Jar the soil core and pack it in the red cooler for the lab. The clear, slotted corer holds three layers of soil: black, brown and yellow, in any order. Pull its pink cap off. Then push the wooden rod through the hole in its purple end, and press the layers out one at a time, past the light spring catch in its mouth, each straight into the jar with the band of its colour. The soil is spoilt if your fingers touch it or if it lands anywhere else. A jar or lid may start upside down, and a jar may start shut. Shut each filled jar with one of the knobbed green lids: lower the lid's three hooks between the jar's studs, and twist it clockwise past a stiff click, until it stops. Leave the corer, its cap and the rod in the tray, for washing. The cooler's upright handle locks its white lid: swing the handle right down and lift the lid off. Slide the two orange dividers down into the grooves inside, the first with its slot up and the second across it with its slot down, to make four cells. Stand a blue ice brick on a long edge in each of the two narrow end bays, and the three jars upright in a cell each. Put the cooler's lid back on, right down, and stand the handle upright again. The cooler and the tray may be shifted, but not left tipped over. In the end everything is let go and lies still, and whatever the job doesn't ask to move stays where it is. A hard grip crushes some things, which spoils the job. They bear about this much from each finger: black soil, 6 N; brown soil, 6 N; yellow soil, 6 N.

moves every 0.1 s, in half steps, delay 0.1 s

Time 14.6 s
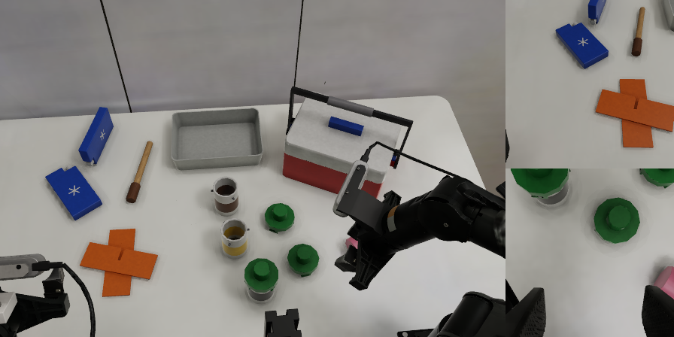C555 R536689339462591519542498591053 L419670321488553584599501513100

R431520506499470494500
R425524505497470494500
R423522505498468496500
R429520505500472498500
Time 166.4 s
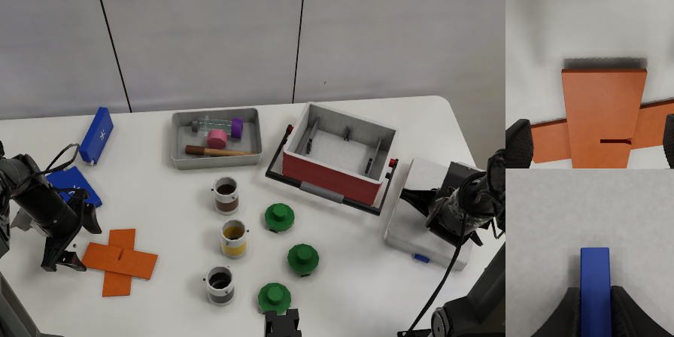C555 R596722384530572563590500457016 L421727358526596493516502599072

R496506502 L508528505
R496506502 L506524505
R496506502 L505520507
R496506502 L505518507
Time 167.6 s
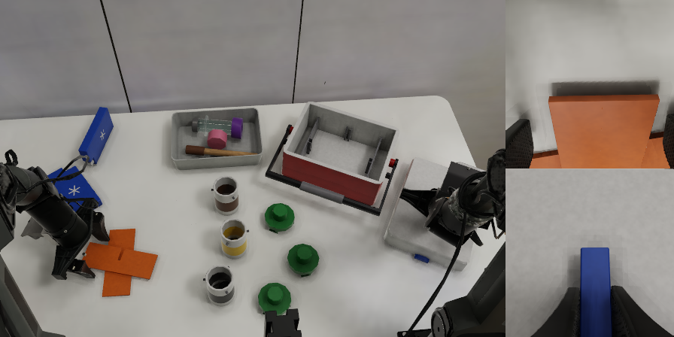C555 R596722384530572563590500457016 L423734358526596494518501598072

R496506502
R496506502
R496506502
R496504502498496500515 L500502500500498500460
R496500502498498500515 L500502500500498500460
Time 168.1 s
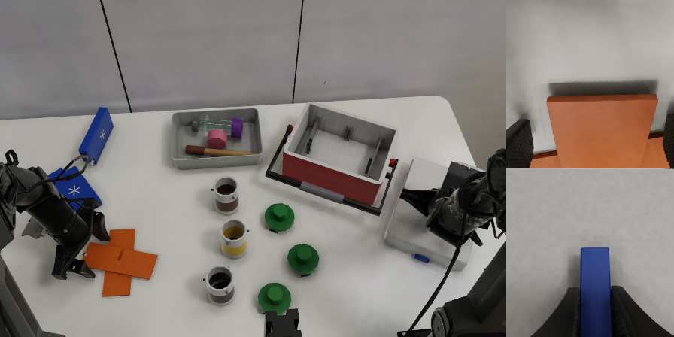C555 R596722384530572563590500457018 L423734358526597495518501598058

R489478487498498500512 L504466502500500500460
R485452472 L507430507500500500460
R483438472 L528410527513510495460
R482440476500496502500 L544404546525518490460
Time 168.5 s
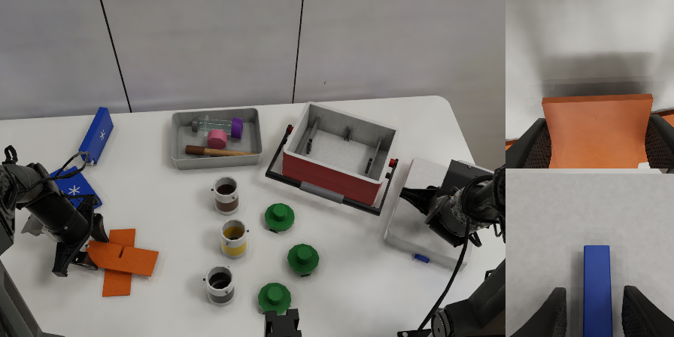C555 R594716381530572563590499457030 L425727359526596496518500598052

R463456490499488508500 L553414557531522487490
R443468503501480514500 L557422558531520487490
R439476512502478516500 L547434551527518489490
R434478516504476518500 L548436549527518489490
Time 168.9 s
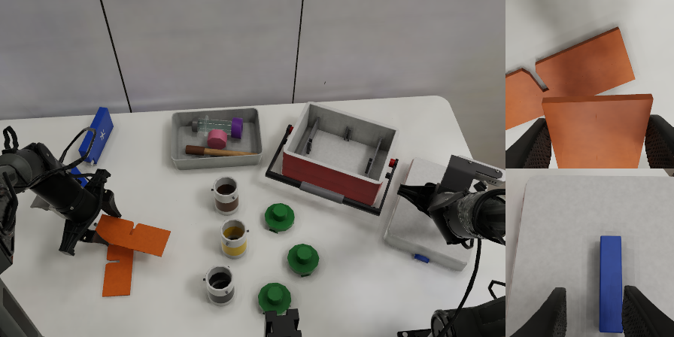C555 R588711380522574563593504463030 L434717367532594507529483594052

R430476518504474520500 L549432553529518487490
R434476518502476518500 L546434549527516489490
R430476519502474518500 L549436553527518489490
R426476519500472516500 L555438555529518489490
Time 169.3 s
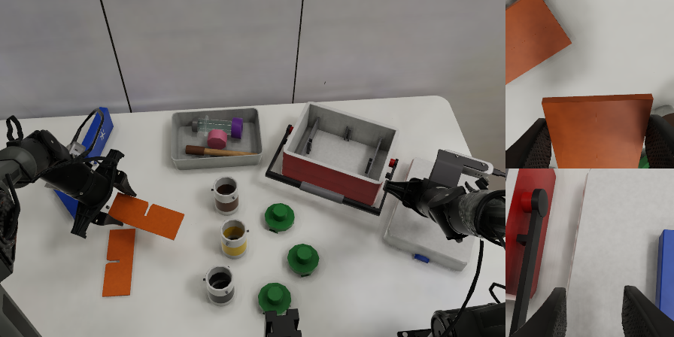C555 R578710382507576565596514474030 L441710374539591516535469588052

R432476516500474516500 L551442551527518489490
R424474517500472516500 L555448555529518489490
R416472516498468518500 L558454562531518487490
R420474517498468518500 L555462559529516489490
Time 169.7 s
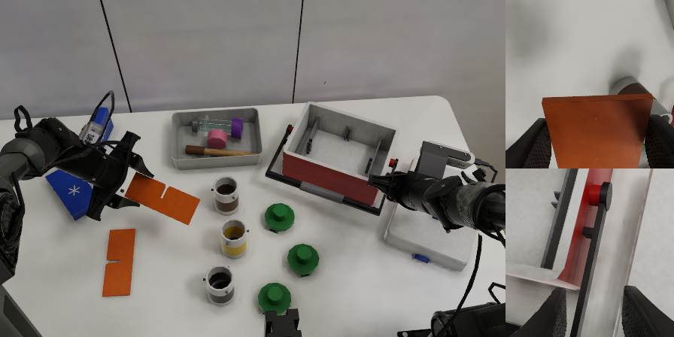C555 R567707384491576564596523487030 L450703381547585523542455579052

R416476514496466518500 L556470564529516489490
R412480514494464518500 L560476568531516489490
R418482512494468518500 L554478563529516489490
R416480512492468517500 L556482566529516489490
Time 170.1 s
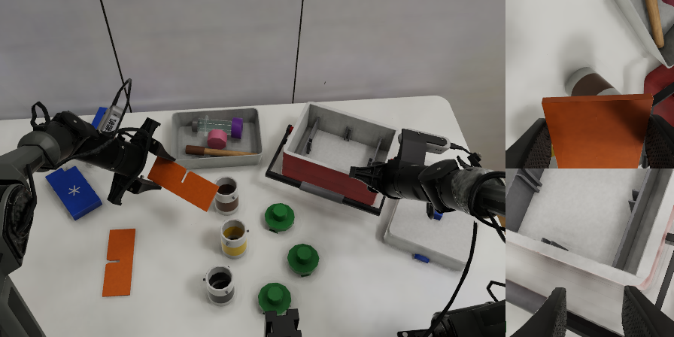C555 R555704387473577558595531502030 L460702390555578530545443568052

R414478512492466517500 L560486568531518489490
R421478509493468515500 L556486564529516489490
R419480506493464515500 L558486564531516489490
R417478508493464515500 L560484566533516487490
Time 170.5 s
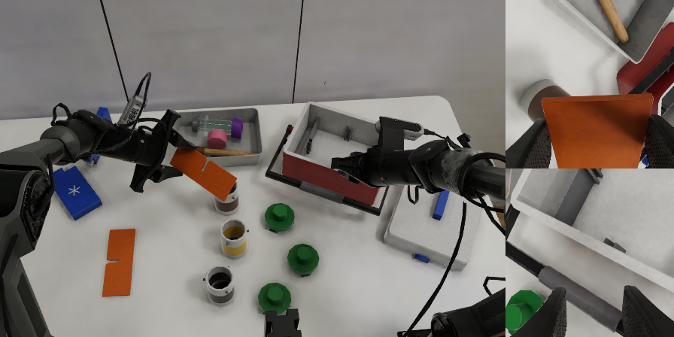C555 R543702390459576550591540514030 L469704398562571534547432556052

R423480507493466513500 L554484561531516489490
R419478506493464513500 L536480544521510492490
R415476506493460515500 L518476526513506495490
R425478503493466513500 L506476517508502497490
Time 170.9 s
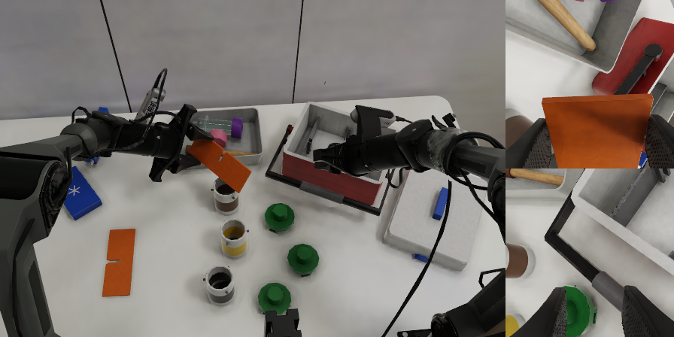C555 R533700392447575539585546526030 L476705405566565537547425546052

R423476503495464514500 L503476512508502497490
R417476504495460514500 L503478510506502497490
R430478501497466512500 L503478510506502497490
R432478500497464512500 L503480508
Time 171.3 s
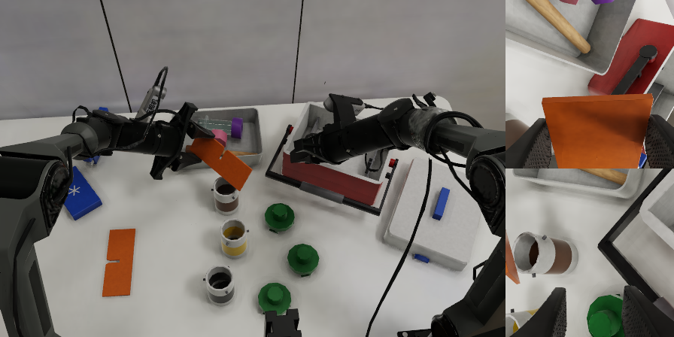C555 R519697394434572524574555539030 L476704406567564538547424545052

R434478500497464512500 L502486504
R436476500499464512500 L500492500
R454480496501474508500 L500494500
R460482494501476508500 L500494500
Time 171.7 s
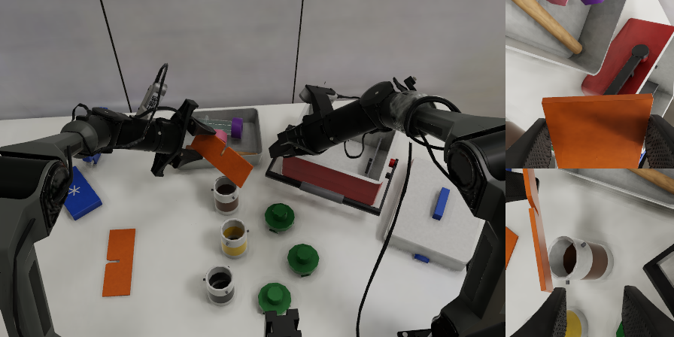C555 R510696395428568512564559548030 L477703406568563538547423543052

R464482497501478506500 L500496500
R464482497501478506500
R470482495501482506500
R474484494501484506500
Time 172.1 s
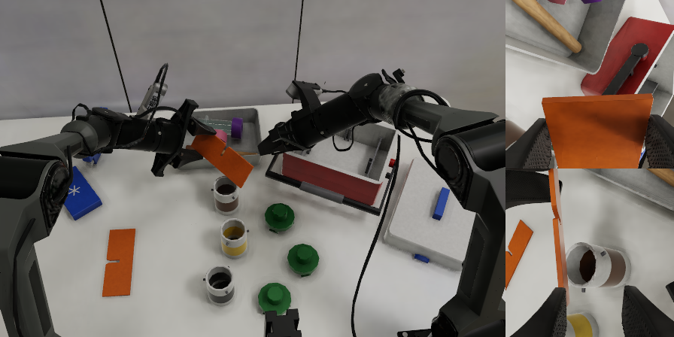C555 R505695396426567505559561553030 L477703406568563538547423543052

R476484494501484506500
R476484494501484506500
R476484494503484506500
R480484494504486504500
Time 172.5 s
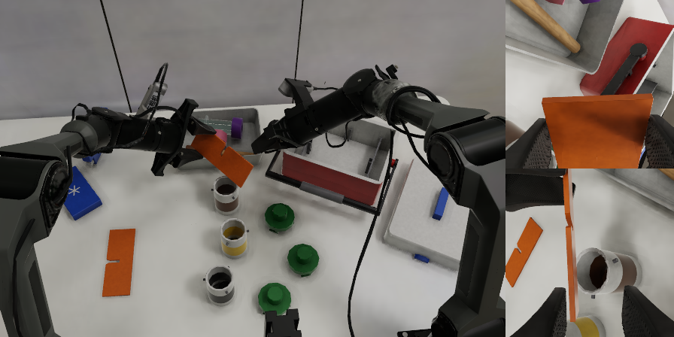C555 R502694397424565501555563555030 L477702406568563538547423543052

R485486493504488504500
R491486493502492502500
R493488493502492502500
R495488493502494502500
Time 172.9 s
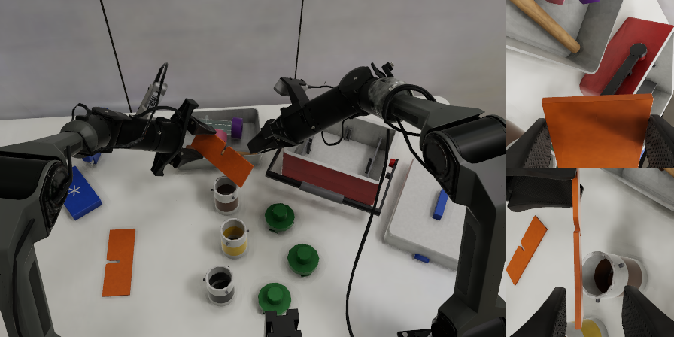C555 R501694397424565500553563557030 L477702406568563538547423543052

R495488491502494502500
R495488491502494502500
R495488493
R496490496
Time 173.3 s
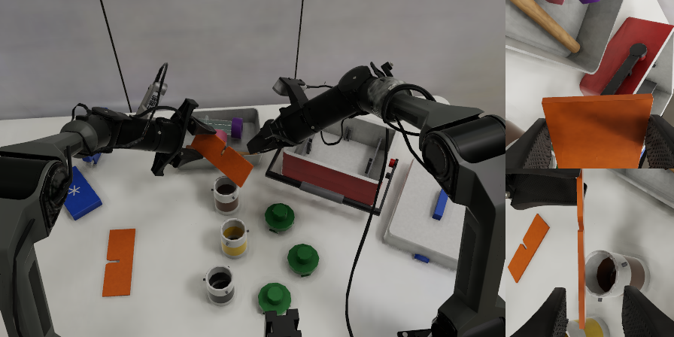C555 R501694396424564498552563558030 L477702406568563538547423543052

R498494498
R500496500
R500496500
R500496500
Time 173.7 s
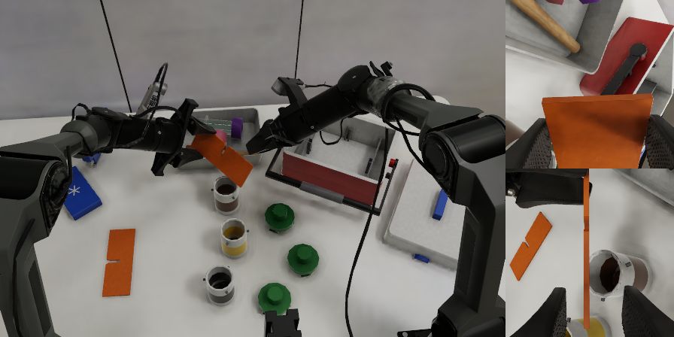C555 R500693396423564498551563559030 L477702406568563538547423543052

R500496500
hold
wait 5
R482510500
R468518501498502498500
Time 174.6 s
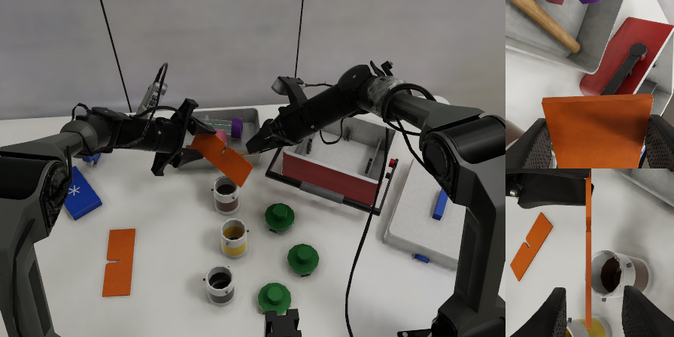C555 R500693395423564498551563559030 L477702406568563538547423543052

R462524502
R471526507
R479530508496506498500
R481528510496506500500
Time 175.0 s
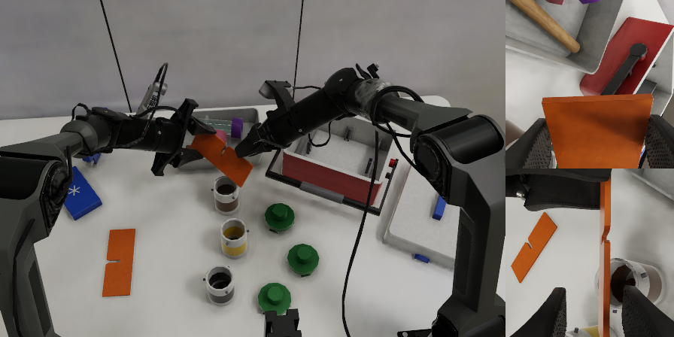C555 R495695394424565497550562561030 L477702406568563538547423543052

R481526510496506500500
R483524510
R483522508
R485522509
